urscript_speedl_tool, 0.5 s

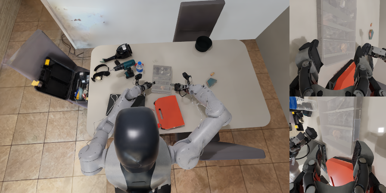R 241 1148 486, -67 60 43, 64 76 -6, 66. L 50 1146 508, 65 51 56, 64 -76 -6, 67. Camera 1241, -1 95 32, 100 1 0

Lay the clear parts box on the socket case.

speedl(in_tool([-0.010, 0.005, 0.008, 0.03, -0.05, 0.02]), a=5) # right
rq_move(115) # right
speedl(in_tool([-0.016, -0.007, 0.000, 0.00, -0.06, -0.01]), a=5) # left
rq_move(116) # left
